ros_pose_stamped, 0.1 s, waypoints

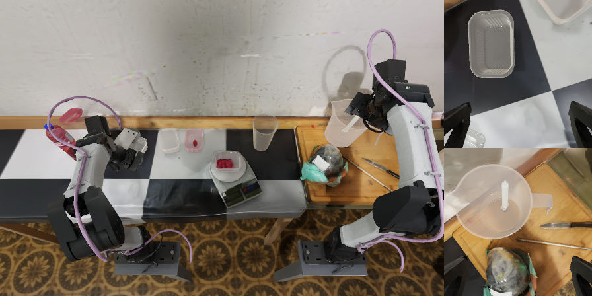R 356 -412 293, 42 -37 -83, -65 -76 1, 89. L 307 397 141, 41 -1 -91, -34 -93 -14, 89. Camera -120 44 883, 53 2 -85, 0 -100 -2
right_pose: {position: {x: 0.3556, y: -0.4117, z: 0.2929}, orientation: {x: 0.898, y: -0.331, z: 0.270, w: 0.105}}
right_gripper: {position: 0.0894}
left_pose: {position: {x: 0.3068, y: 0.3969, z: 0.1411}, orientation: {x: -0.960, y: 0.184, z: -0.208, w: 0.035}}
left_gripper: {position: 0.0892}

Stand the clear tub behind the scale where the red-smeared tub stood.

finished: true
